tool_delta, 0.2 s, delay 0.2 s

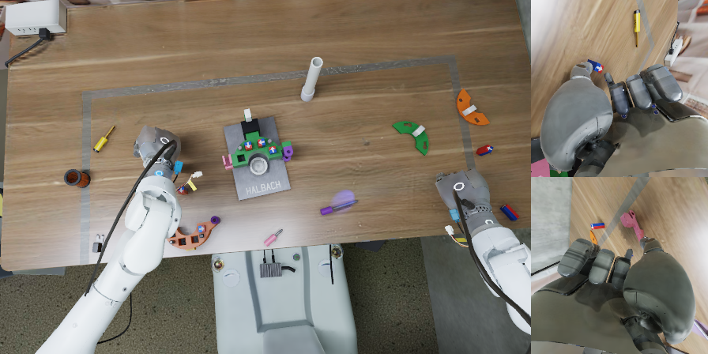R 456 827 92, 53 84 8, 8 5 -100, 23, tips -53 -145 234, -52 -173 233, -27 -142 136, -6 -143 132, 16 -145 128. L -270 841 186, -50 86 -3, -14 -5 99, 30, tips -49 149 226, -47 188 227, -21 153 128, -1 156 123, 20 157 118. Camera 888, 0 99 16, 100 0 0

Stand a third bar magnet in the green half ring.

R500500500500500500502t500500500i500500500 L499499514500500500499t500501500i500499500
